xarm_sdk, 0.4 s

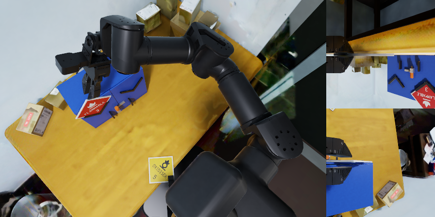R 551 9 338, 8 49 -87, 99 -17 0, 21. L 121 17 3, 73 -68 0, 0 0 100, 5. Camera 163 26 1028, 21 -22 -95, -73 -69 0
right.set_servo_cartesian([550.9, 8.5, 338.1, 180.0, -30.0, 80.3])
right.set_gripper_position(168)
left.set_servo_cartesian([120.6, 17.0, 2.7, 90.1, 0.1, 47.1])
left.set_gripper_position(41)

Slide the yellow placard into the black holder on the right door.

right.set_servo_cartesian([545.2, -10.2, 334.2, 185.7, -39.7, 76.4])
right.set_gripper_position(175)
left.set_servo_cartesian([123.5, 17.9, 32.8, 89.6, -0.6, 47.2])
left.set_gripper_position(0)
